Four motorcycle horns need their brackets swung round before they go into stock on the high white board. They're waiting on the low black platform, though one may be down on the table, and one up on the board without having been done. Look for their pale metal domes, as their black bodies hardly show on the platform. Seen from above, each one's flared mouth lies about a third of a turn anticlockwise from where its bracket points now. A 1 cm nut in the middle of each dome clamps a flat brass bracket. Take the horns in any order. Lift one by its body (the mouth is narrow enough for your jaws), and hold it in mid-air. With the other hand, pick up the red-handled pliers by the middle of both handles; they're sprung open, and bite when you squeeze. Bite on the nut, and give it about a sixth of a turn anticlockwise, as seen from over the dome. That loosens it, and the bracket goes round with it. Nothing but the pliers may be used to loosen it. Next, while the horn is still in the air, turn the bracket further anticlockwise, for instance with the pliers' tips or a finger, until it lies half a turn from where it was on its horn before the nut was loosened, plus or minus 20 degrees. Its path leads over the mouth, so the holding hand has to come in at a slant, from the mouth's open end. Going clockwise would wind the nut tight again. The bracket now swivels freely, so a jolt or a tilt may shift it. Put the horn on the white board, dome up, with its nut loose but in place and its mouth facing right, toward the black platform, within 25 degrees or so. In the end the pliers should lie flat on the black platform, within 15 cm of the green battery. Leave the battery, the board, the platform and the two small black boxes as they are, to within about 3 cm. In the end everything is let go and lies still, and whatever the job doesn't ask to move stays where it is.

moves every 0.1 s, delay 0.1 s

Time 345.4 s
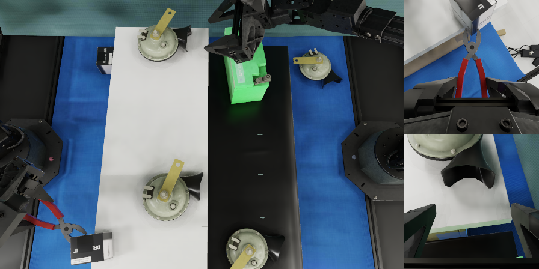C574 R507651351417554515520504598067 L426655254536591479551500586047

R538499497498511495500 L513494493
R539499497498511495500 L513495493
R540501498498511495500 L513495494
R539502497499511495500 L513495494
R539503497499511495500 L509494496
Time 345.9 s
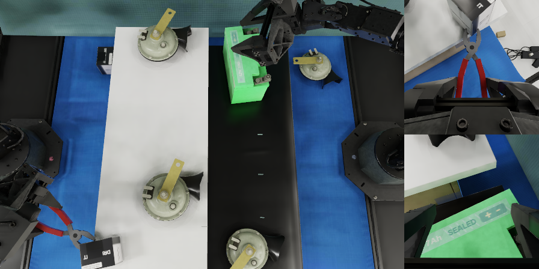C574 R522651350424560525537508593067 L430655252536591479551500586047

R538504497499511494500 L505495498
R538506498498511494500 L494490507
R538508498498511494500 L484486514
R534509498499510494500 L491476520498500498500
R530511499499508495500 L503471523
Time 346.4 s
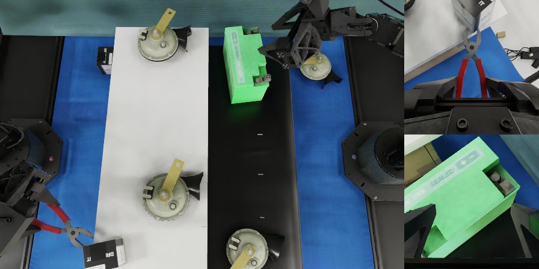C574 R538651349434566535554510584067 L427651255536591478552500585047

R526511498499507495500 L513466524498500498500
R525513499498507495500 L516463525497499498500
R524514499498507495500 L516463523497499498500
R524515498498507495500 L516463522497499498500
R517511499499505496500 L510474514497500498500
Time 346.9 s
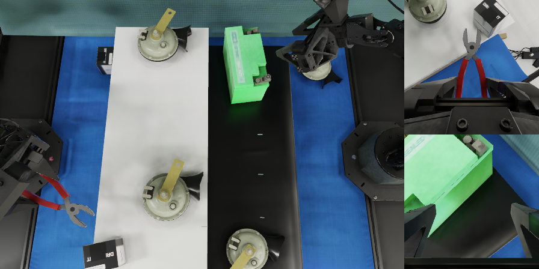C574 R548655348442571540564510576067 L434638266537590477553500585047

R517513499499505496500 L510475514497500498500
R520516499498506496500 L512470515498501498500
R522518499498507496500 L515467520
R525521499498509495500 L516468521498499498500
R528525498497510494500 L516470521497500498500
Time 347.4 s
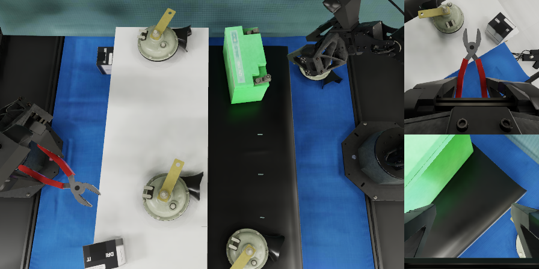C574 R556659347449574544573510568067 L439627273538589476553500585047

R530527498497510493500 L517473523497500498500
R531528499497510493500 L517476524498500498500
R531528498497510493500 L518480525498501497500
R531528498497510494500 L519483526498501497500
R531528497496510494500 L520488528497500497500
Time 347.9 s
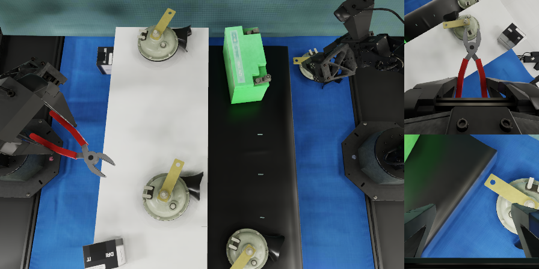C574 R568669346463580547584508554067 L448619285539588474554501584047

R531528497496511494500 L520492528497500497500
R531528497496511493500 L520496528498501497500
R531528497496510493500 L521498528498501497500
R529527497496509493500 L519498525498501497500
R526523497497508494500 L516498521498500497500
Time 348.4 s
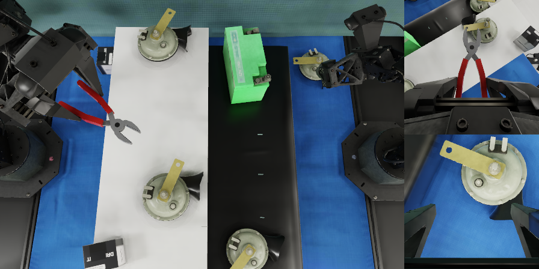C574 R581678345477585548593505537067 L457620297540587472555502584047

R521520497498506495500 L513497517499500497500
R513515497498502496500 L508495510499500497500
R511514498498502496500 L507495508499501497500
R511514498498502496500 L506494508499501497500
R511514497498502497500 L506494509499500496500
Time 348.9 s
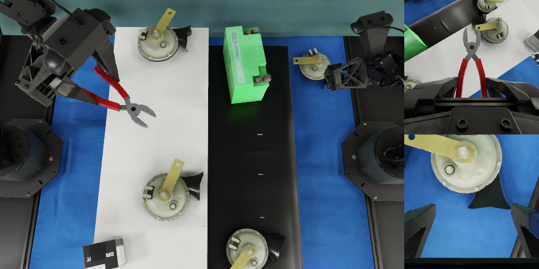C574 R587682345484586548596502529067 L461622303540587471555503583047

R511514497498502497500 L505494507499500496500
R510513497498502497500 L504493506499500496500
R509512497498501497500 L504493505499501497500
R509513497497501497500 L504493506500501497500
R508512497498501497500 L503493505500500497500
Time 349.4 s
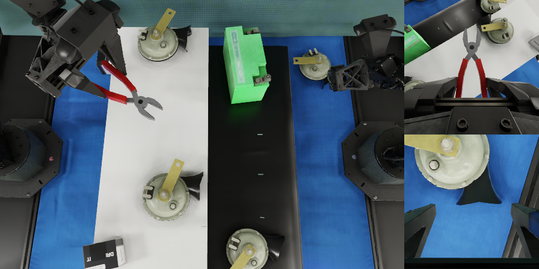C574 R590685344487587547597501525067 L464622306540587470555503583047

R506510497498500497500 L501492503500500497500
R503508497498499498500 L500492501500500497500
R503508497498499498500 L500492500500500497500
R503508497498499498500 L500492500500500497500
R502507497499498497500 L500492500500501497500
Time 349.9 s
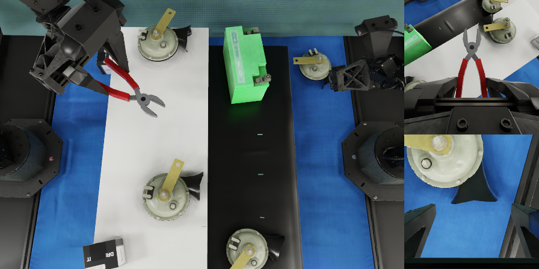C574 R591686344488588547597501523067 L464623307540587471555503583047

R502505498 L499492500500501497500
R501503499 L499493499
R500502499 L499495499
L499496499
L498497499
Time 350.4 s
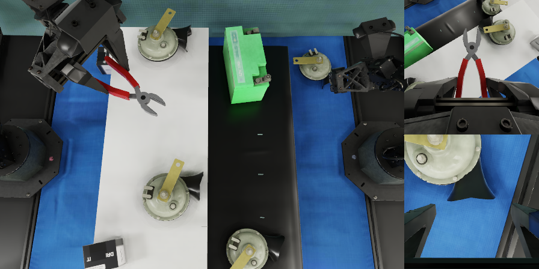C574 R592687344489588546597499524067 L465621307541586470556502583047

L499498499
hold
hold
hold
R499510501
R498521503
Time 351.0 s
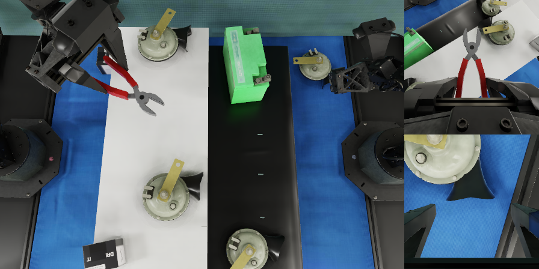C574 R592688344490588546597499525067 L464621307542586470556502583047

R497527504
R497529504
R497525505
R496522506500497499500
R496518506500497499500
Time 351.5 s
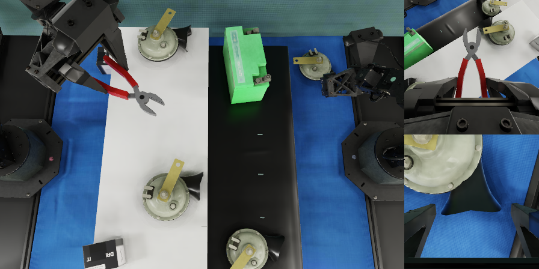C574 R590699346490588546597500522067 L464621307542586470556501583047

R497515506500497499500
R498509505501497498500
R500503504501497498500
R501500504502498498460
R501500504501500499460
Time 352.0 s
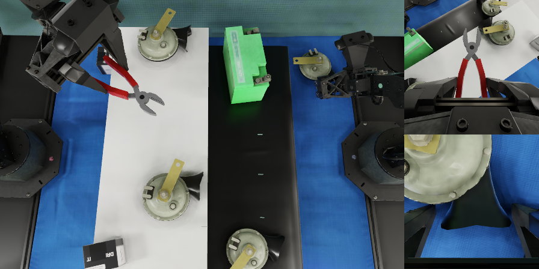C574 R589704347489588546597499525054 L464621307542586470556501583047

R501500504501500500460
R501499504501501500460
R501499503501501500460
R502499502501501500460
R503492504502502499490
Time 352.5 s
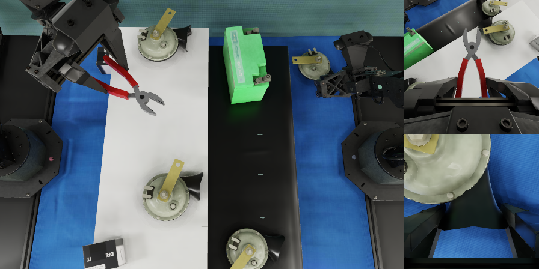C574 R589704348489588546596498526049 L464620307542586470556501583047

R503486504
R499482501500502501490
R496469503500503504490
R493470504501504505490
R486455502501501506490
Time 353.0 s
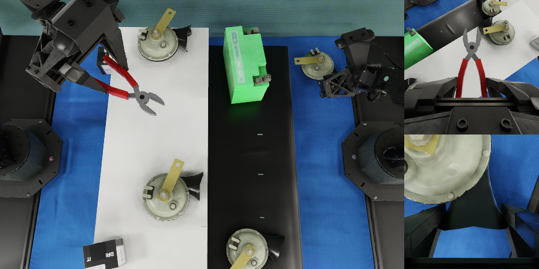C574 R591698347491589545596495528049 L464620307542586470556501583047

R479442500502496505490
R473433499503493506490
R472430498503492505490
R473429498503491504490
R474428497504491504490
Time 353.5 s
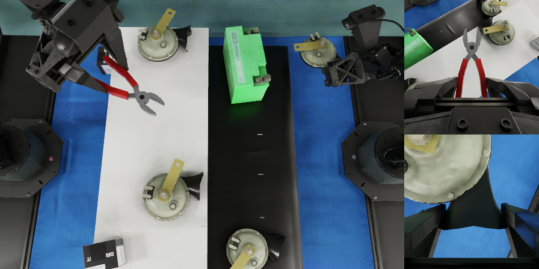C574 R582675345484589543593499538049 L464620307542586470556501583047

R472428497504490504490
R470429496504489504490
R467439495504488504490
R465449493504488504490
R463462493504488504490
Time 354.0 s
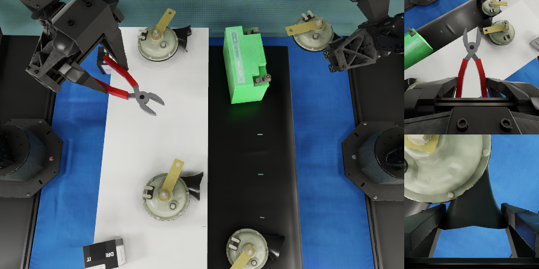C574 R570651343474587542585500553049 L464620307542586470556501583047

R462471493503487503490
R461480493503487503490
R460484492503487503490
R459488492503487504490
R458489492504487504490
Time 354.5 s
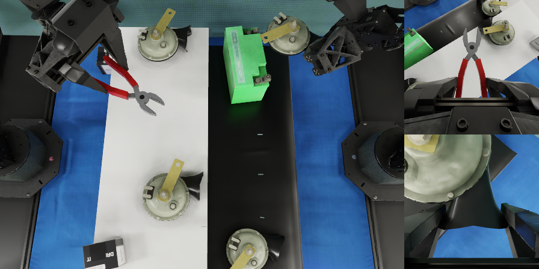C574 R554646338466587537573500568049 L464620307542586470556501583047

R458490492503488504490
R458490492503487504490
R458490492503487504490
R458490492503488505490
R457489492503488505490
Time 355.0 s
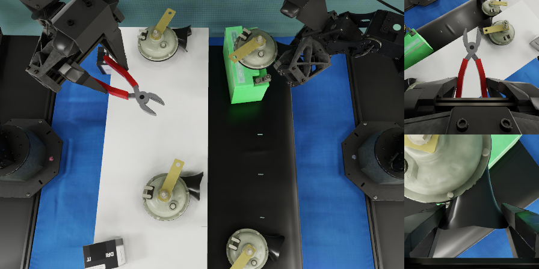C574 R538648335459586530559500581049 L464620307542586470556501583047

R457489491503487506490
R458489491503487505490
R458488491502488506490
R457488490502488506490
R457488490502488506490
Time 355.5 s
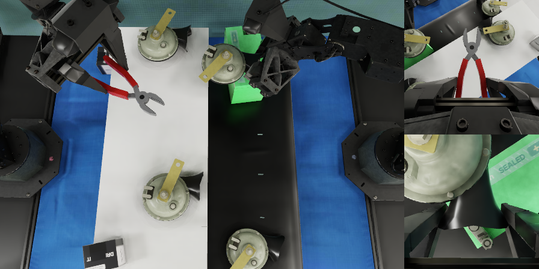C574 R522650330452585522542499591049 L464620307542586470556501583047

R457487490502488505490
R457486489502488506490
R470485493502492506490
R473484494501493506490
R473484495502493505490
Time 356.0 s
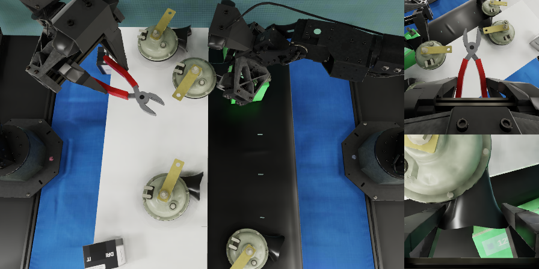C574 R508652327449584515526499596049 L464621307542586470556501583047

R473484494502493505490
R481483494501495505490
R484483495501496505490
R484482497501497506490
R484482496501497505490
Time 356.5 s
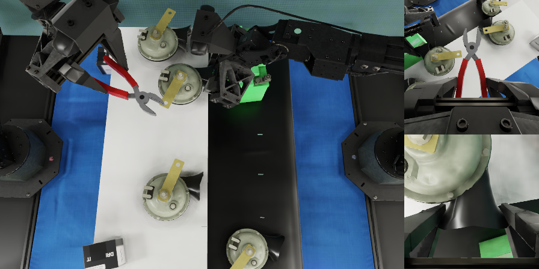C574 R501653325447584511519499598049 L464621307542586470556501583047

R485482496501496505490
R486481496501497506490
R487482497501497505490
R487481497501497505490
R487480496501497506490
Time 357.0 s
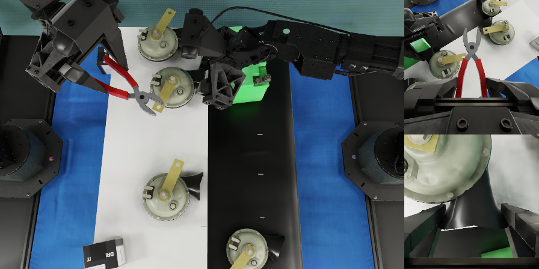C574 R497653324447584509514499599049 L464621307542586470556501583047

R491480497501498506490
R494480498501499505490
R494480499501500505490
R495480499501500505490
R495480499501500505490
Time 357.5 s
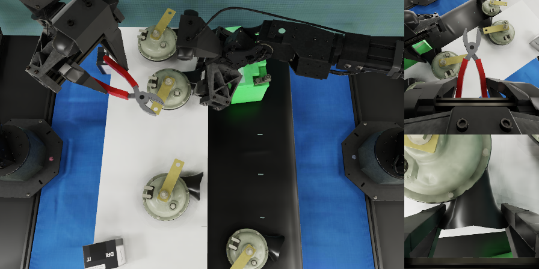C574 R495653324446584508512499599049 L464621307542586470556501583047

R497484499501500504490
R498486499500500504490
R499489499
R500491500
R501494501
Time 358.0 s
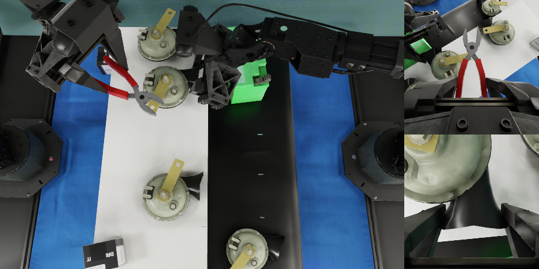C574 R494649323443582508512499599049 L464621307542586470556501583047

R500497501
hold
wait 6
R501507501500505495490
R501514502499509490490
R500519501499508490490
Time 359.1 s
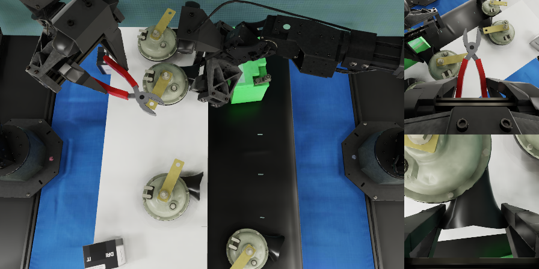C574 R495648325445583511518499598049 L464621307542586470556501583047

R499523498499504492490
R499521498500502494490
R500518499500502495490
R500518499499501496490
R500520498499500496490
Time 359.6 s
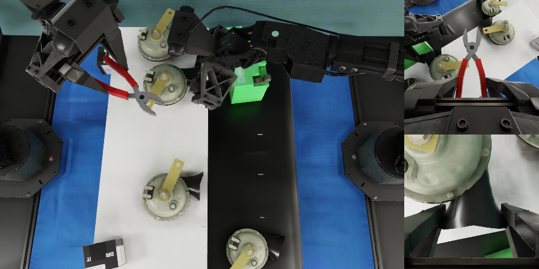C574 R495652325451586514523498597049 L464621307542586470556501583047

R500521498499500497490
R501520498499500497490
R502519497499500496490
R502518497499500496520
R503518498499500496520
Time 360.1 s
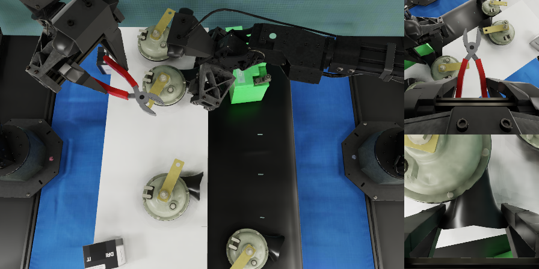C574 R494653325450585514523498597051 L464621307542586470556501583047

R503518498499500496517
R503518497499500496500
R503515498499500496500
R502511498
R502506499
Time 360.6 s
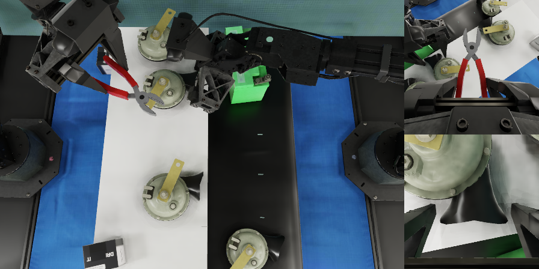C574 R494657324452587513523498597067 L464621307542586470556501583047

R501504500
hold
hold
hold
hold
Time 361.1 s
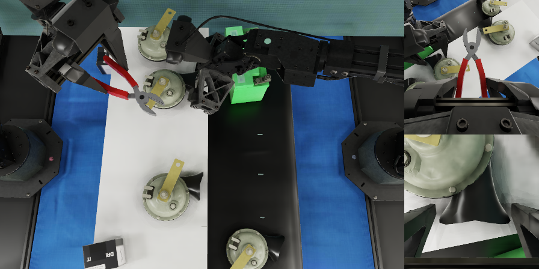C574 R495658324453587513523498597067 L464621307542586470556501583047

R510482497501500501500
R519464495501499503500
R516460497502497510500
R509465500503496517500
R503476502503496520500
R500480506503496521500
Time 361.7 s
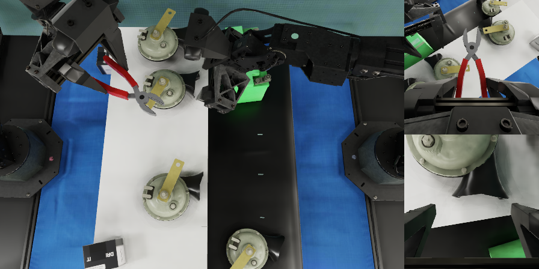C574 R499648322441580512517499598067 L464621307542586470556501583047

R499482506503496521500
R499482506502497521500
R499482507502498521500
R499483507501498522500
R500487506500500515500
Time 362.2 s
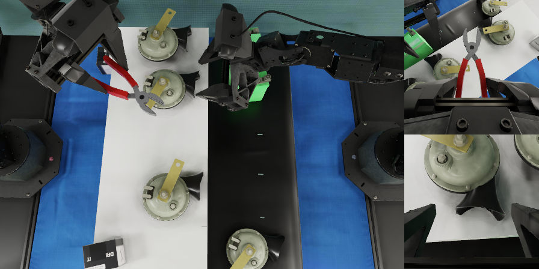C574 R497643322419558507507497600067 L464621307542586470556501583047

R501490507498503508500
R502493505498502503500
R502495505
R502495505
R502495504
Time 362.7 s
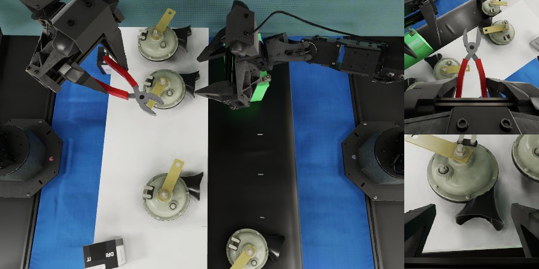C574 R497642323416553507509500600067 L464621307542586470556501583047

R502496503
R501496502
hold
hold
hold
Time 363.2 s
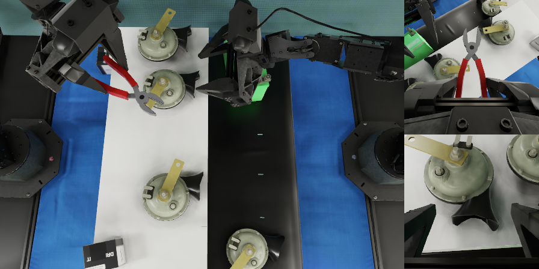C574 R498641323415553508509500600067 L464621307542586470556501583047

hold
R499511501
R497522501500501500500
R495531503
R494537503
R490534501
R486530501497502499500
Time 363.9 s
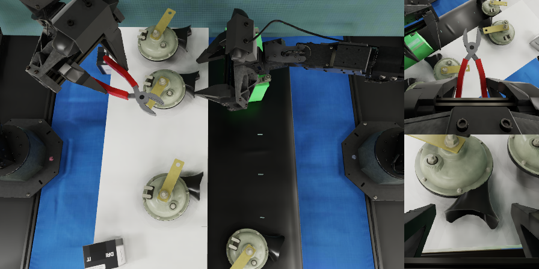C574 R496650325414551509509498600067 L464621307542586470556501583047

R485523500498502499500
R484519497
R488511496
R491505495
R493502496499499500460
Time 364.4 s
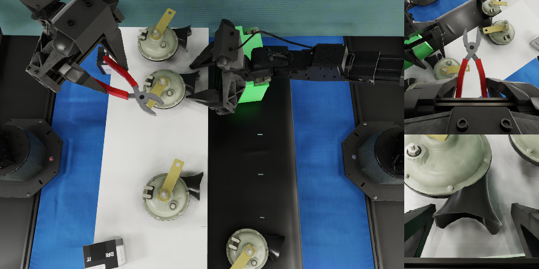C574 R492656326415552511512499599067 L464621307542586470556501583047

R493502496500498500460
R493502496500498500460
R494501497500499500460
R495501497500499500460
R495502497500499499460
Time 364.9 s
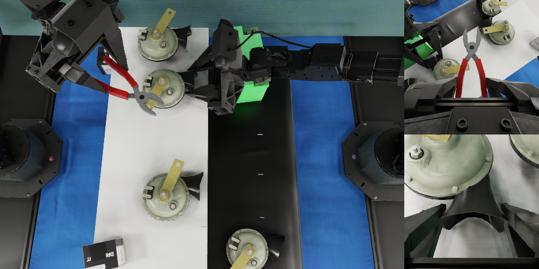C574 R492656326415552510512499599048 L464621307542586470556501583047

R496486493
R497470489
R501467480502499502490
R503464471504498505490
R504467467503499506490
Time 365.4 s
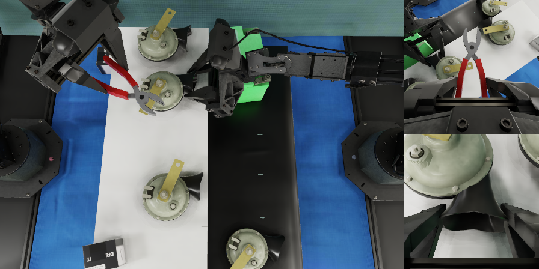C574 R491651320416554510512501599048 L464621307542586470556501583047

R507474465502500505490
R506482479502500503490
R506482482504500504490
R506483483503501504490
R506482482503501504490
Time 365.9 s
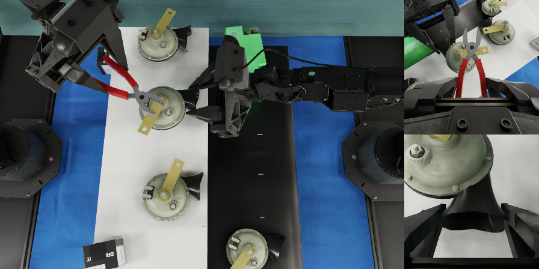C574 R493646310415552511514501599048 L464621307542586470556501583047

R504485486503499504490
R503486489503499504490
R503487491502500504490
R503486491502500504490
R503487489502499503490
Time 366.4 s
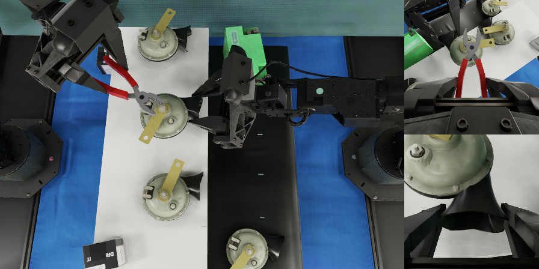C574 R495644305415551513514500599049 L464621307542586470556501583047

R503487490501499503490
R503488490501500503490
R503488491501500504490
R503489492502499503490
R502490495501499503490
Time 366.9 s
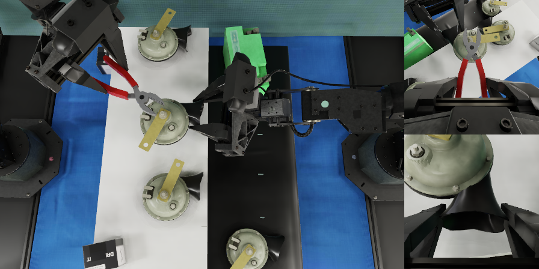C574 R495642301414550514515498599049 L464621307542586470556501583047

R502491497
R502490498
R501491498
R501491499
R501494499
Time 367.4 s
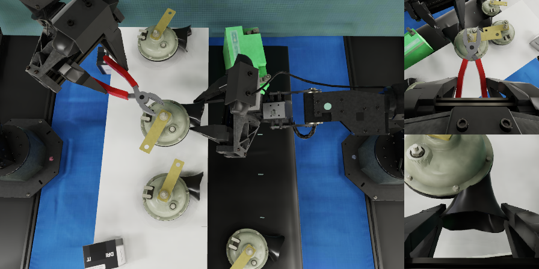C574 R495641301414549514515498599049 L464621307542586470556501583047

R501496499
R500498499
hold
hold
hold
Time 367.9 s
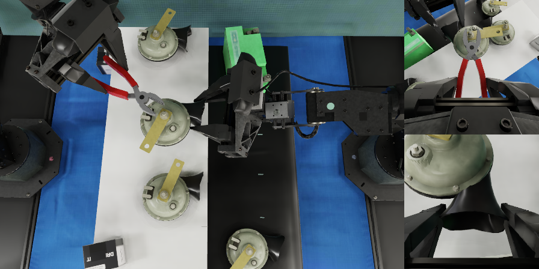C574 R496640301413548513515499599049 L464621307542586470556501583047

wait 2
L503502498499499501500
L506505496498499502500
L506506497
L507507496498500502500
L507508497498499503500
L508508495498499503500
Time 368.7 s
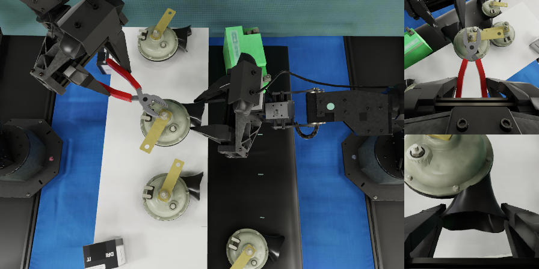C574 R496640301413548513515499599049 L466622306541586469555504584047

L507507496499499503500
L505508497
L503509499
L502508500
L502506499
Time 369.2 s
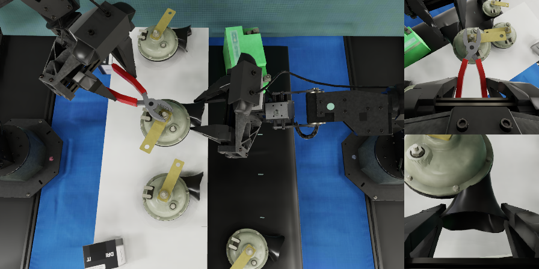C574 R496640300413548513515499599049 L467624305540586469554505584047

L501504499
L501504499
L501504499
L501504499
L501504499
L501502499
hold
